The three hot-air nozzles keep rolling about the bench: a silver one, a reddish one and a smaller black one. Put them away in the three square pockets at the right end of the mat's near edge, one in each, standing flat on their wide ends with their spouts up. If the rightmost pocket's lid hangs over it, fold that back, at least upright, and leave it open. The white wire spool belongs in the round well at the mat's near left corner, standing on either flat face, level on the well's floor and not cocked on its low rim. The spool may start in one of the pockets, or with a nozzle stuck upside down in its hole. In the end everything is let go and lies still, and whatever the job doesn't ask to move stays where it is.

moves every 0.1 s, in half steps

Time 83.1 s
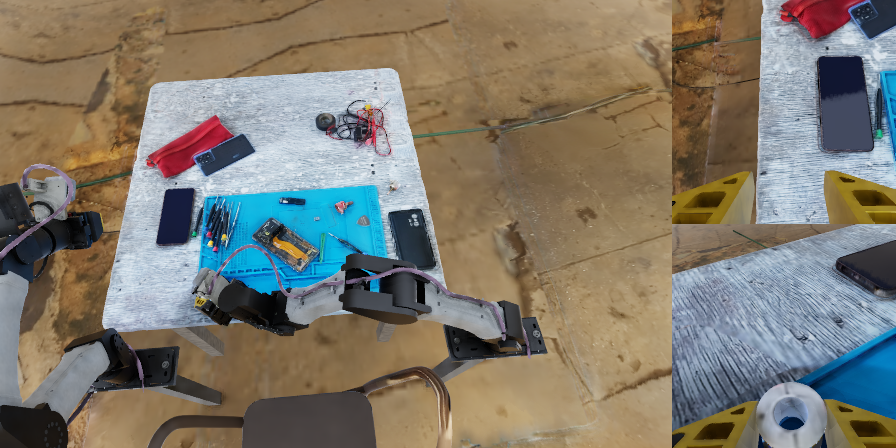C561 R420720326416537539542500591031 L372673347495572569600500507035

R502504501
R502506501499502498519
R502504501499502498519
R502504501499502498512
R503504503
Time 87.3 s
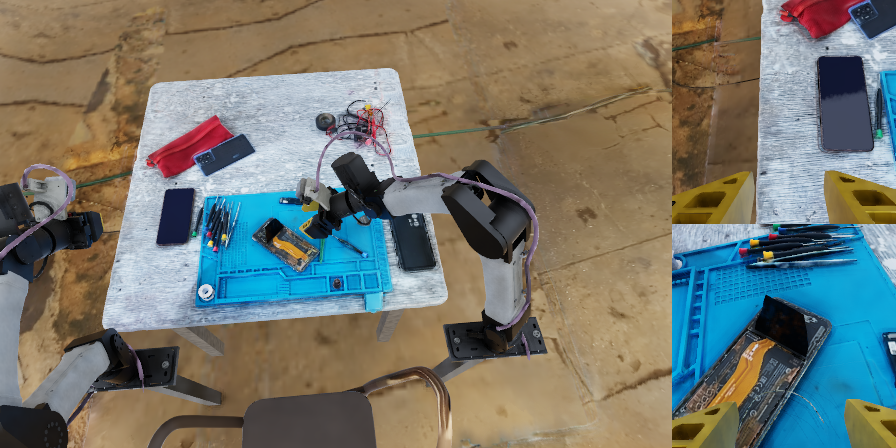C561 R479707367418557500506509599053 L372673347495572569600500507035

R515400500516454531500
R525398513516452533500
R512400511516460533500
R516416510516460531500
R520434504513456528500
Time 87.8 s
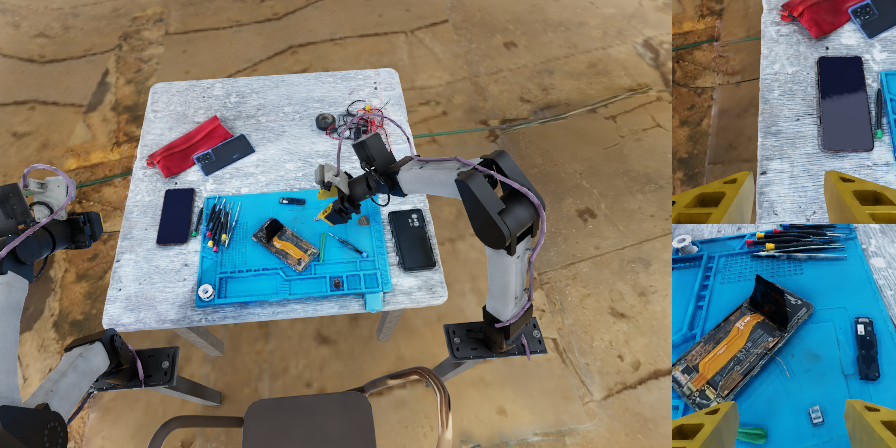C561 R489703373417555490493508599053 L372673347495572569600500507035

R529440512512454526500
R541454523510456524500
R546462521509456522500
R542468514508454525500
R518460497508460525500
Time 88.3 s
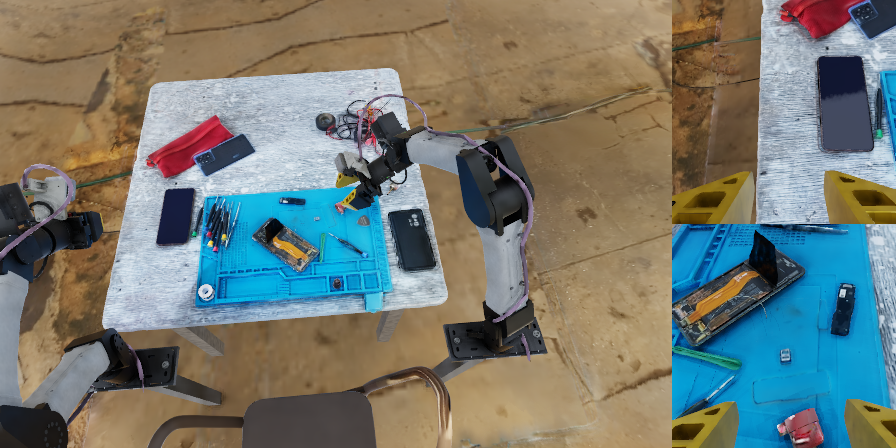C561 R502706384420556477477508597053 L372673347495572569600500507035

R513466494506464525500
R509468495506468527500
R506470505506472527500
R506472506506478527500
R502466508506482527500
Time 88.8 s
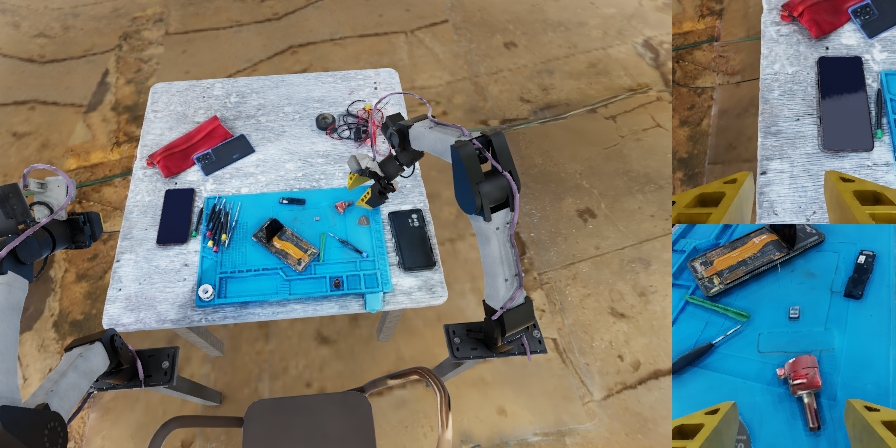C561 R510711386424556466464509593053 L372673347495572569600500507035

R489456504508484527500
R478456503508486527500
R473458502508490527500
R473464506508492525500
R474468510508492525500
